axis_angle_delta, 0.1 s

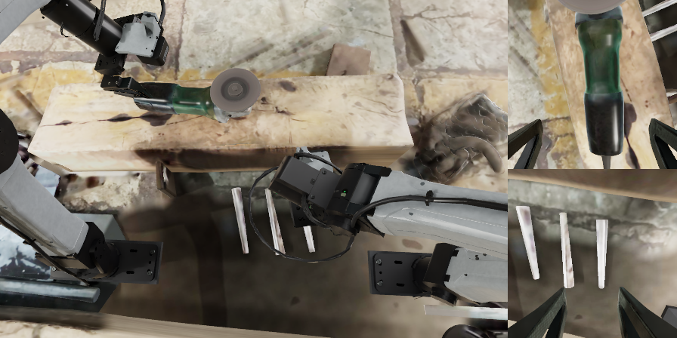R 122 -86 166, 15 8 -99, 20 -98 -5, 49. L 359 231 265, -1 -45 -89, -98 16 -7, 98. Camera 14 9 787, 28 3 -96, 4 -100 -2

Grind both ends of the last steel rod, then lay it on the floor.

right position: -0.8 -1.5 5.9; rotation: -0.89 0.45 0.00 4.3; gripper: 5.0
left position: 0.7 2.3 4.4; rotation: 0.27 -0.94 0.20 5.7; gripper: 9.8
